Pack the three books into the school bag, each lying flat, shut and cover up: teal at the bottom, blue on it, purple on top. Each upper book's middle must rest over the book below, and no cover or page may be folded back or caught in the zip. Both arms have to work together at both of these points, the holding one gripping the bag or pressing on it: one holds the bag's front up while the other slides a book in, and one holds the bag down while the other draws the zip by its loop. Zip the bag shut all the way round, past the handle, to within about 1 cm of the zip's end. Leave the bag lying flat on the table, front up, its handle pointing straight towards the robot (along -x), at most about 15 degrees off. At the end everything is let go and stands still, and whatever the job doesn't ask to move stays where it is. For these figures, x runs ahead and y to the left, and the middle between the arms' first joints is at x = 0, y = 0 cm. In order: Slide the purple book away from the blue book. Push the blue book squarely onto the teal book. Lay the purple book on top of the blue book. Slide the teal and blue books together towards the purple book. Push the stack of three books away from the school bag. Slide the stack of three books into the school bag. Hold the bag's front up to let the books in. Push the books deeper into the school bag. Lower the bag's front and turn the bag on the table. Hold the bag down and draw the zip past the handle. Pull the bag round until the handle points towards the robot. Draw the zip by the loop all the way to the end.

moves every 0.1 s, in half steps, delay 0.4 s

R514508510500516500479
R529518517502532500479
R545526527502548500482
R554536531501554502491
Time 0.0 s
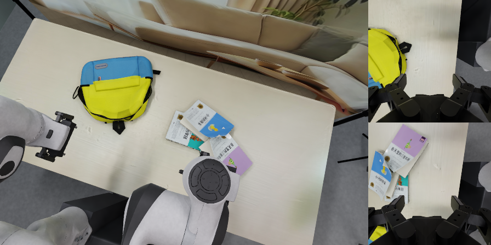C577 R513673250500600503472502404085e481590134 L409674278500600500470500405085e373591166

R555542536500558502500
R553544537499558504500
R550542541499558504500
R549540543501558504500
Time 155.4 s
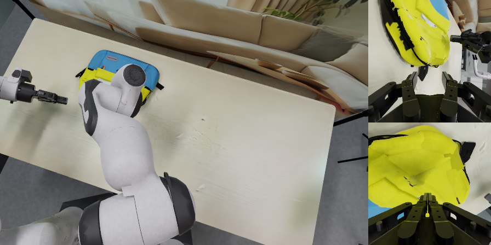C577 R428721342455587521419471448001e481611230 L376718329585552491551415485047e367606256

R502516507493502496499 L481512580521532540500
R501512504495502497499 L478516583521532542500
R501510502495502497499 L475522587519532542500
R503510503495502497499 L475526587519530542500
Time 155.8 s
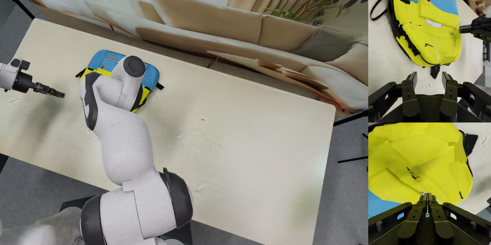C577 R428720347455587519419470449001e480614233 L373717336570570488564430469047e371604255

R504510501495502497499 L477526587519530542500
R504512501495502497499 L485532581517528539500
R504512501495502497499 L493536570515526532500
R504512501495502497499 L499536557510522527500
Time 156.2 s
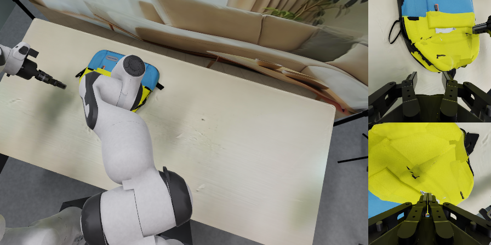C577 R427721347455587519419470449001e480615233 L371717347552584487571448452047e376605257

R504512501495502497499 L498534545509518523500
R504510501495502497499 L496530536506514518500
R504510501 L495524530506512516500
R503506503 L494518525505510514500
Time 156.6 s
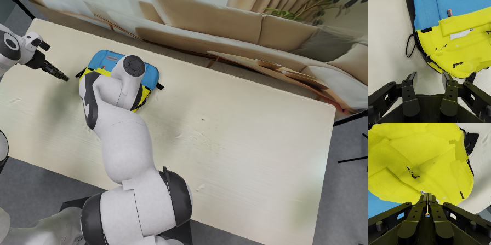C577 R427721347455587519419470449001e480615233 L371721358535593490572466440047e380609261

R501504502 L495516521505508514500
L495514519504508511500
L495516519504508511500
L496514518504508511500
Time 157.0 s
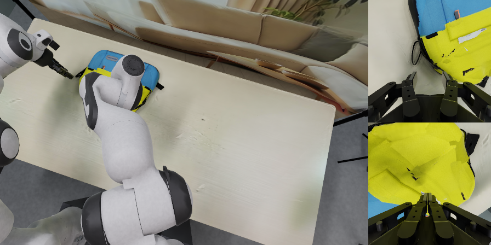C577 R428722347456588518419470450001e480615234 L372725363527596491571474435047e383612264

L494512515502506509500
L493508511500504508500
L490504508501504506500
L488504505501502506500
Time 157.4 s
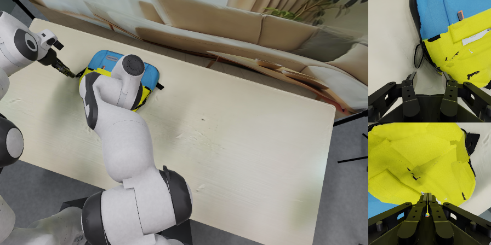C577 R428722347456588518418470451001e480616234 L373727365523597492570478432047e385613265

L488502505
L490502506
L491502504
L493504504
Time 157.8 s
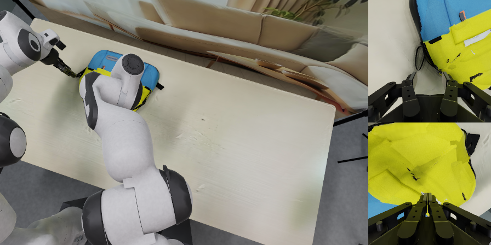C577 R428722348457588517418470451001e480616234 L374727366522597492570479431047e385614266

L493504504
L491504504
L491504504
L491502504
L491502504
L491502504
L493502504
R498510500 L487514513500516508486
R498520500 L484526525501532513486
R498526500 L482536533501544515489
R498530500 L481542537500548516500
R497526503 L486544532499544514500
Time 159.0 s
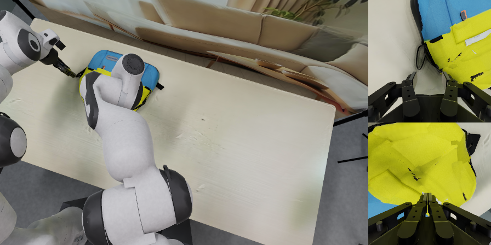C577 R428722348457588517418470451001e480616234 L373727366521597492570480431046e386615266

R499522506 L488544526497538512500
R498520508 L492542515498526508500
R498518510 L496540507497516503500
R498514510506498499499 L498536500498510501500
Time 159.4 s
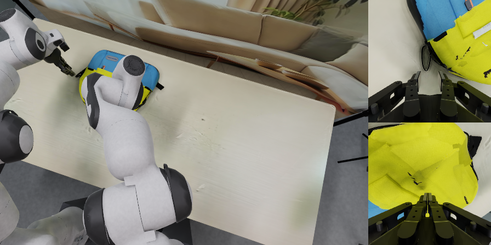C577 R428726347457589516418469452001e480617235 L371732370513599491558485420033e387619269

R497508512506498499499 L498530500500508502500
R497504512508498500499 L500522502502506500500
R497502512508498500499 L500518502
R498504510508498500499 L502516500
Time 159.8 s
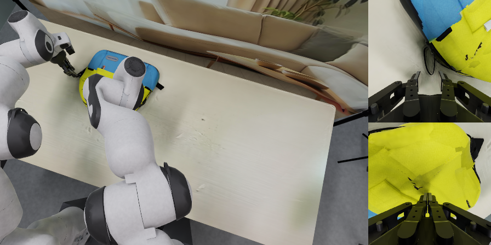C577 R428728346457589515418468452001e480618236 L371738371508599488549486414033e388624272

R498504510506500499499 L502516499
R498504510506500499499 L502518499
R498504510506500499499 L503522497
R498504510506500499499 L503520497
